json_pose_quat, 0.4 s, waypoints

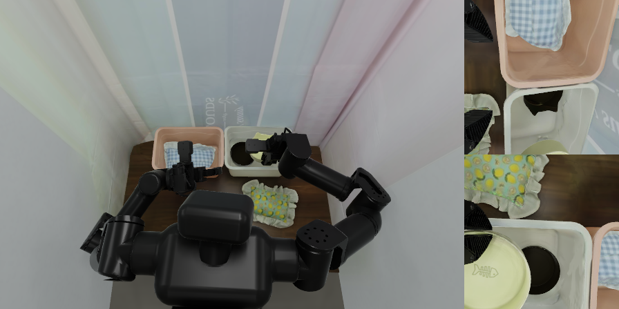R 417 -165 229, 8 18 -98, 99 8 9, 4. L 359 63 234, 44 -35 -83, -2 -92 39, 82. Camera -45 -26 1383, 39 0 -92, 5 -100 2
{"right": {"position": [0.417, -0.165, 0.229], "rotation": [0.034, -0.670, -0.736, -0.094], "gripper": 0.004}, "left": {"position": [0.359, 0.063, 0.234], "rotation": [0.194, 0.955, 0.037, 0.221], "gripper": 0.082}}

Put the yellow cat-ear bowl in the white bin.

{"right": {"position": [0.479, -0.222, 0.189], "rotation": [0.031, -0.675, -0.731, -0.092], "gripper": 0.000}, "left": {"position": [0.312, -0.009, 0.204], "rotation": [0.292, 0.929, 0.042, 0.222], "gripper": 0.094}}
